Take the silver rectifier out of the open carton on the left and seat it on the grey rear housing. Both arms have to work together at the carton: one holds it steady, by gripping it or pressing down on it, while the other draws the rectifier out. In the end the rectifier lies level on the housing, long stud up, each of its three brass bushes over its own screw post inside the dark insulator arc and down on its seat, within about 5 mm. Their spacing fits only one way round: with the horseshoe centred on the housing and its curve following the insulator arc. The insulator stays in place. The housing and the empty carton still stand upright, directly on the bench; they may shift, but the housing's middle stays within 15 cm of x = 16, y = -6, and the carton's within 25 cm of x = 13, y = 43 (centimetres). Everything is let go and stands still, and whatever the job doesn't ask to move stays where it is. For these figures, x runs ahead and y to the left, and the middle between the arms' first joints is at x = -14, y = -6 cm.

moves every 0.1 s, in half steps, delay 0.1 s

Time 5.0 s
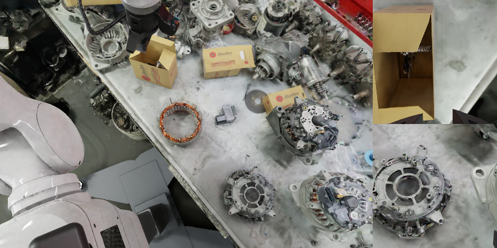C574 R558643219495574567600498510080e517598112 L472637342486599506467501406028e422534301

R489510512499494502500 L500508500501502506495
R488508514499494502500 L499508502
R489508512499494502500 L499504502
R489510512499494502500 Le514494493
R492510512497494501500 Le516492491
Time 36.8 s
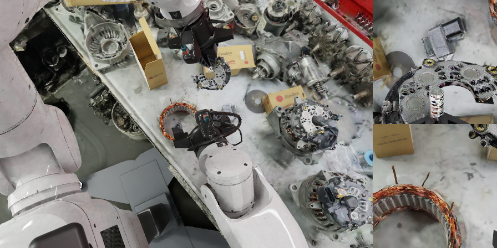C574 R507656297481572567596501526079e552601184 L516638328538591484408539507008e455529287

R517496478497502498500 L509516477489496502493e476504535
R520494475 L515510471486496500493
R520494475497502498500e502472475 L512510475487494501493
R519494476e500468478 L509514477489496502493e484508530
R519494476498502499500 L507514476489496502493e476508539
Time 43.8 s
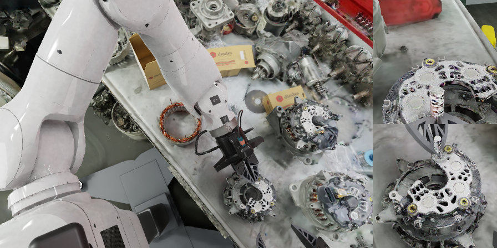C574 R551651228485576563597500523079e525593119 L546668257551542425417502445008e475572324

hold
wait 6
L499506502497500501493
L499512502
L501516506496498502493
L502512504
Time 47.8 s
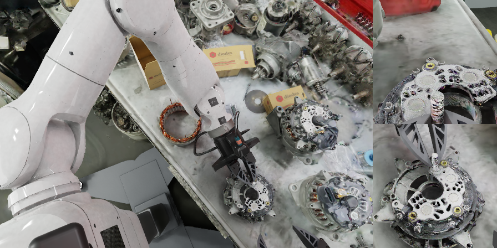C574 R552651228485576563597500523079e525593118 L545673259550540423417499445018e475577326

L496478509500498500506
L492476509500498500506
L492472512
L494478508
L497478508500500500505
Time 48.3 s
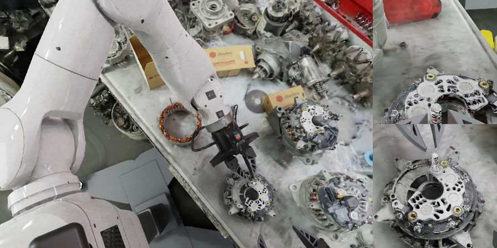C574 R552651228485576563597500523079e525593118 L543667261551540424417499444024e471573327

L494474508500500500505
L495470511
L496478509
L497478508500500500506
L494474508500500500506
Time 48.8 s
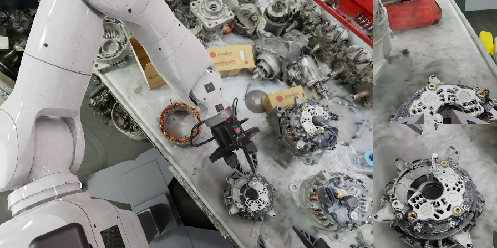C574 R552651228485576563597500523079e525593118 L542662263550541424417499445031e466569328

L495470511e468488507
L495478507e476494508
L499488502
L498496499
hold
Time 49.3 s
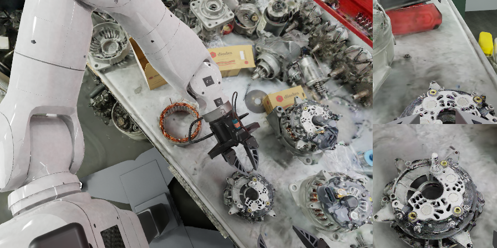C574 R552651228485576563597500523079e525593118 L541659264551540424417500444033e463568329

hold
hold
hold
hold
hold
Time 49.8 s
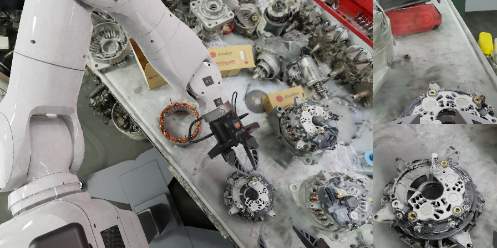C574 R552651228485576563597500523079e525593118 L541658264551540424417500444033e463568329

hold
hold
hold
hold
hold
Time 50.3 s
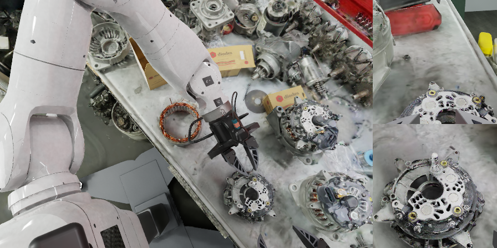C574 R552651228485576563597500523079e525593118 L541658264551540424417500444033e462568329

hold
hold
hold
hold
hold
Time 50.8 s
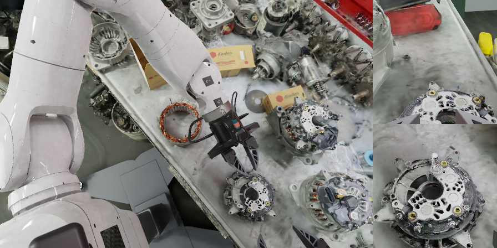C574 R552651228485576563597500523079e525593118 L541658264551540424417500444033e462568329

done
